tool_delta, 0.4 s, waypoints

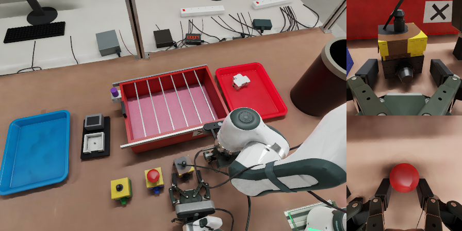R 176 772 216, 0 100 0, 98 0 20, 44. L 46 774 163, -12 26 96, 99 0 13, 83. Camera 790, -1 88 48, 100 1 0

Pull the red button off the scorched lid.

R490502504500500499526 L500500500500500500500
